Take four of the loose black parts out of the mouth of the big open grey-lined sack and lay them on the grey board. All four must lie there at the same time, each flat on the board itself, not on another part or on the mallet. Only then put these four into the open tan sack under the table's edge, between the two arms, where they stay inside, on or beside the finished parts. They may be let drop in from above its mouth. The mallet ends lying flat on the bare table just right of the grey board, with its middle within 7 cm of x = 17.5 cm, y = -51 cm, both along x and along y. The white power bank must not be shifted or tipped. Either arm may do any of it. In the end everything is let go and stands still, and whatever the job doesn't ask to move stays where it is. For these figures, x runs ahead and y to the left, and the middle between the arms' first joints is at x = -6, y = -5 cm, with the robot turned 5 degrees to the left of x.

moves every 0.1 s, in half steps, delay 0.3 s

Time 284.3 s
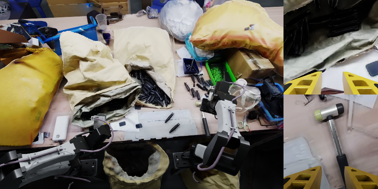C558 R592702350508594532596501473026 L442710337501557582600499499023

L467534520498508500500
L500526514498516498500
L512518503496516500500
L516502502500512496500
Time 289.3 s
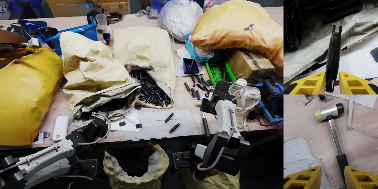C558 R592702350508594532596501473026 L454715335519571568597499474014

L676482510521566490490
L670486508519562494490
L652492510514550498490
L638492512510538497490
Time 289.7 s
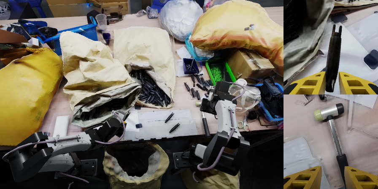C558 R592702350508594532596501473026 L481715339543562565585496447014

L611498513508526499490
L593504513506520499490
L568508508506514501490
L552512504504512500490
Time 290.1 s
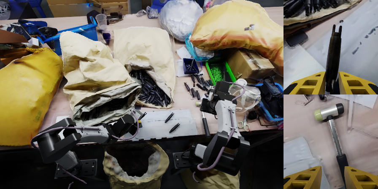C558 R592702350508594532596501473026 L500720342552563557574499433014

L542510501504510500490
L538508500504510500490
L534496500506510497490
L531490496506510497490
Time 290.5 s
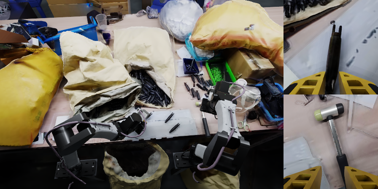C558 R592702350508594532596501473026 L505726344551566555573500432014

L525490493506510499490
L523490493506510499490
L523490493506510499490
L523490493506508499490
